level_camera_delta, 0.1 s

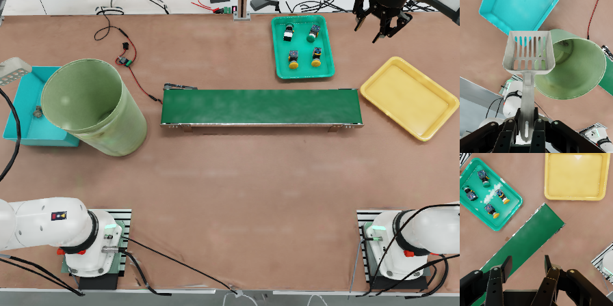R 358 602 540, 0 100 0, 70 0 -71, 55. L -597 533 412, 25 89 -39, 81 3 59, 23. Camera 1034, -2 95 32, 100 2 0

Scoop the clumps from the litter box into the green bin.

R500500500500500500499 L480549542504462498478
